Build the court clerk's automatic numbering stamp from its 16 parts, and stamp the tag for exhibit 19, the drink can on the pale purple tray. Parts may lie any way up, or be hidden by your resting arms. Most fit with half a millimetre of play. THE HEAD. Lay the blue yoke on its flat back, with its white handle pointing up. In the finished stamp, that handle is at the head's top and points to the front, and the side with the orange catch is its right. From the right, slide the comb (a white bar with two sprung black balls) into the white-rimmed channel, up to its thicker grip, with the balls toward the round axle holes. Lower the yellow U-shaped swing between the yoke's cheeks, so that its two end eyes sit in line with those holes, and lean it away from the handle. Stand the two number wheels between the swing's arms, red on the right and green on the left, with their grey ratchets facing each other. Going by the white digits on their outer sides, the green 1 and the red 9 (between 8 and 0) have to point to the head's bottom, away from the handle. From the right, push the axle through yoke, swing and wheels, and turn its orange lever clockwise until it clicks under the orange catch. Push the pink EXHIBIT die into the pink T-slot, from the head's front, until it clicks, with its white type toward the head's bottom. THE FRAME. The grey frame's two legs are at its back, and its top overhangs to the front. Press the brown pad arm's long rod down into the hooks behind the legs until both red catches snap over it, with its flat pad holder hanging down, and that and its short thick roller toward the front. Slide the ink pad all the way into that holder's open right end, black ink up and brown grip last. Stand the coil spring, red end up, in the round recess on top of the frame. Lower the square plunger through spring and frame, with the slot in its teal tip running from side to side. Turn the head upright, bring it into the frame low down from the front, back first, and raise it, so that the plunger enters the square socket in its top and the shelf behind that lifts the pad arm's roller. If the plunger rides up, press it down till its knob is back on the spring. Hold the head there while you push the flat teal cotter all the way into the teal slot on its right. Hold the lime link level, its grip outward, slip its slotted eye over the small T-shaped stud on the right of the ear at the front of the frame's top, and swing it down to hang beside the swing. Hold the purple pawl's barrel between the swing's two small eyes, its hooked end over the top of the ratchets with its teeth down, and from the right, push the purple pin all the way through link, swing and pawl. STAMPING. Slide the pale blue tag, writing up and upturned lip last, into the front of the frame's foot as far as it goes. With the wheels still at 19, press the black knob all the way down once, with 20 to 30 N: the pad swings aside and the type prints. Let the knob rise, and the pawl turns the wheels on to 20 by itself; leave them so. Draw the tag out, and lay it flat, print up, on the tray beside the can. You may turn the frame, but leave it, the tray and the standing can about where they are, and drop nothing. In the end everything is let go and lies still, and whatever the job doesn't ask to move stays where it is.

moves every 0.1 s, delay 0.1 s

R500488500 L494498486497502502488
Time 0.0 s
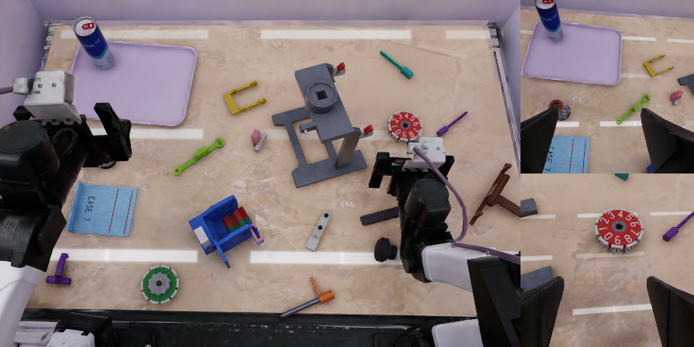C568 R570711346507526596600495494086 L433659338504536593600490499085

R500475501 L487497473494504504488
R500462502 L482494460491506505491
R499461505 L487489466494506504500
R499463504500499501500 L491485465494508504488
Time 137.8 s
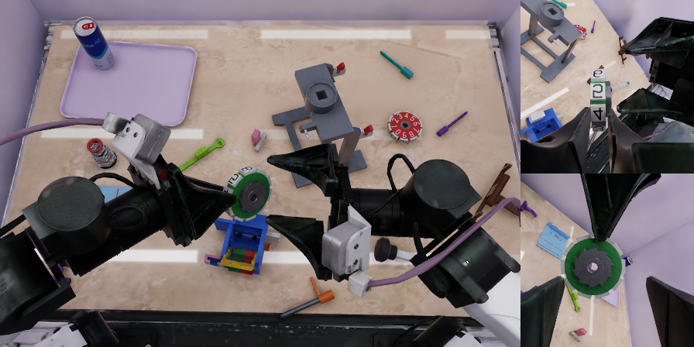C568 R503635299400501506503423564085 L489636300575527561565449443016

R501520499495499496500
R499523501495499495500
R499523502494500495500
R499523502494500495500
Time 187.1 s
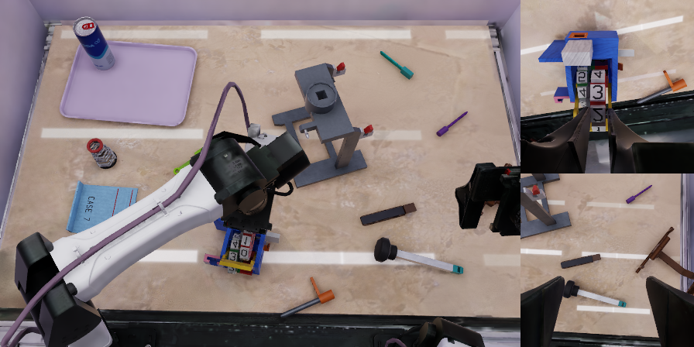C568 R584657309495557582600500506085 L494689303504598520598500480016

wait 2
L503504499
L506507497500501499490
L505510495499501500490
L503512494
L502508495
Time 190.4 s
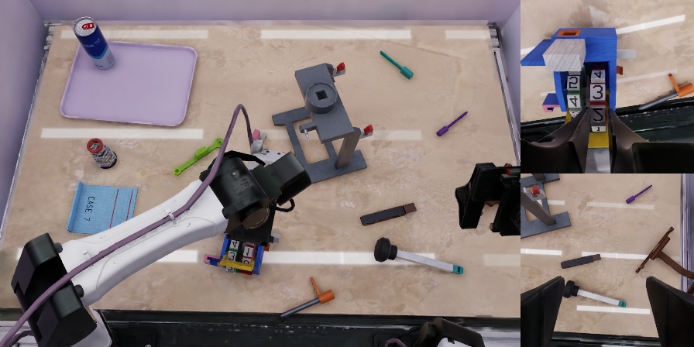C568 R584657309495557582600500506085 L495698300503598520598501480016

L506517497
L505515496
L505512497
L504509497
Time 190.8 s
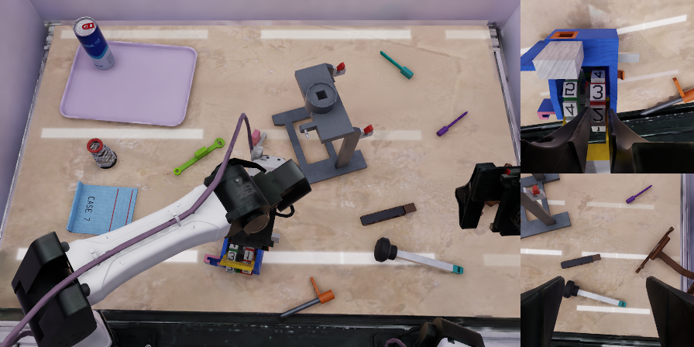C568 R584657309495557582600500506085 L494703298502598520598502480016

L503507498
L502507499502500500490
L501506499
L501503499500500500490
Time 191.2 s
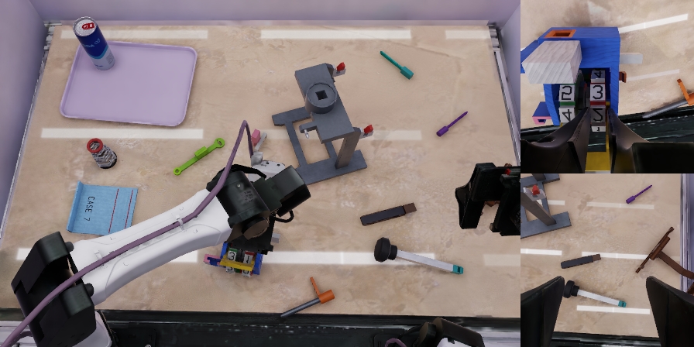C568 R584657309495557582600500506085 L494705298502598520598502480016

L501503499
L501503499
L501503499
L501503499
L501503499
L501503499
L501503499
L501503499
L501503499
L501503499
L501503499
L501503499
L501503499
L501502499
L500502499
L500501500
L500500500
L500500500500500500514
L500500500500500500507
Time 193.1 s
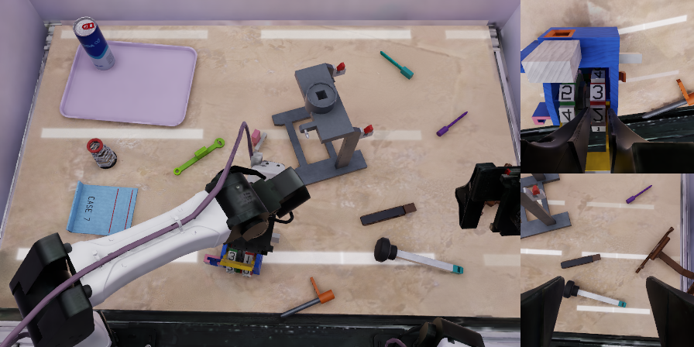C568 R584657309495557582600500506085 L494705298503598520598501480016

L500500500500500500506
hold
hold
hold
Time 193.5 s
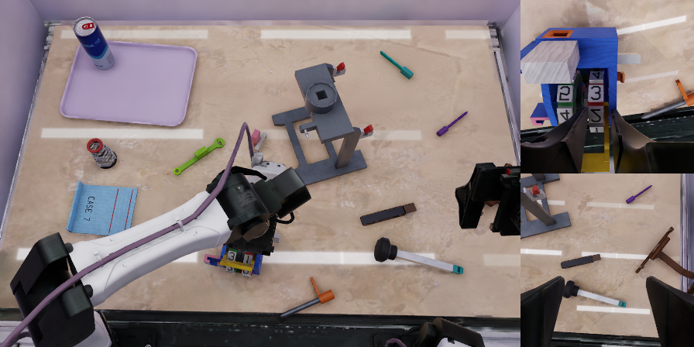C568 R584657309495556582600500506085 L495705297503598520598501480022

hold
L499496499
L500493499
L499487496
L496482494499500501500
L496474493
L497467495501499500500
L500461497
L500459497502500497500
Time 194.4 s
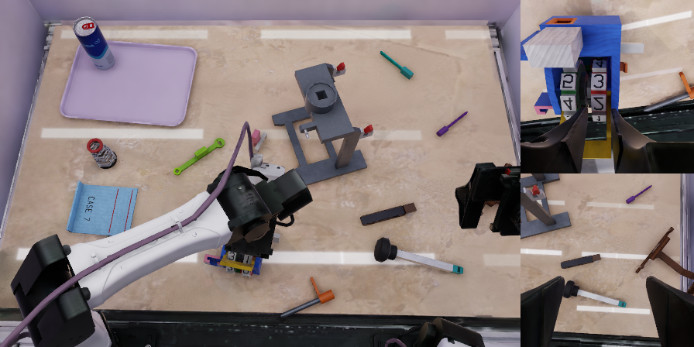C568 R584657309495556582600500506085 L494702295501598519598503480022

L499466499
L497474499
L496479500
L497480500
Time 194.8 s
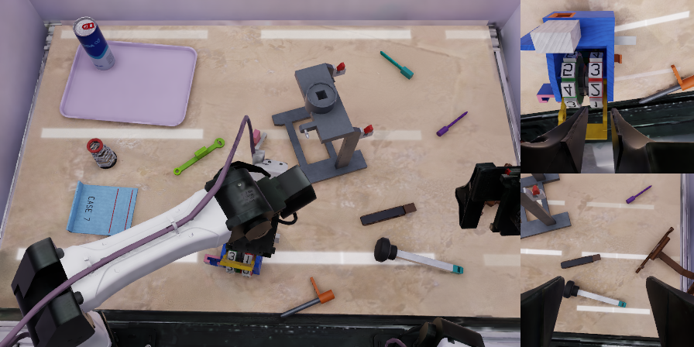C568 R584657309495556582600500506085 L494698295500598518598503480022

L499480501502500497500
L500480502502500497500
L500482502502500496500
L499487501502500497500
